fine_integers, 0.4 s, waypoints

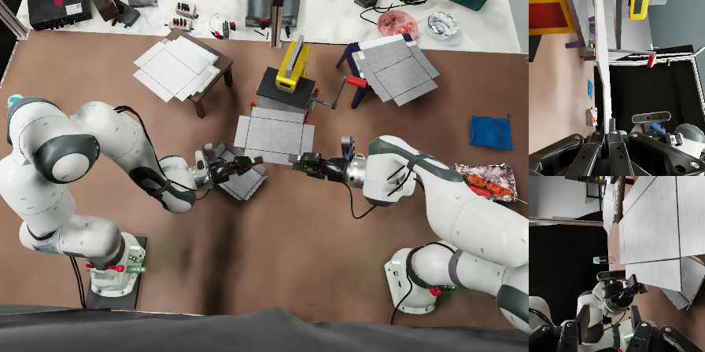R 273 -73 287, 23 93 -29, -7 -29 -96, 51. L 311 39 203, 36 -93 3, -4 2 100, 3. Camera -145 14 1286, 35 0 -94, 5 -100 2
27332,-7349,28654,-18581,2257,-1708,5139,31098,3943,20347,15276,2632,3141,306

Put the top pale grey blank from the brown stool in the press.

27298,-5266,20688,-15696,2402,-2413,5100,31098,3943,20346,15254,2629,3138,10
